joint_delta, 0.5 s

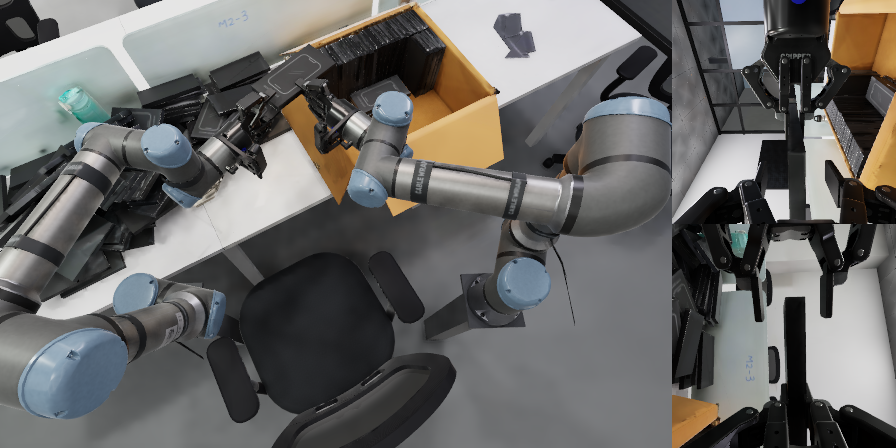R joints -20 -94 -99 -166 295 91, 460 53 407, 71 70 1, 2 -3 100, 16. L joints -104 -70 -119 -171 295 -90, 414 119 409, 78 -63 0, 0 0 -100, 58. Camera -199 -22 1109, 38 0 -92, -3 -100 -2

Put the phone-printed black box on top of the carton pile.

R500500500500500500499 L520643502355453500504
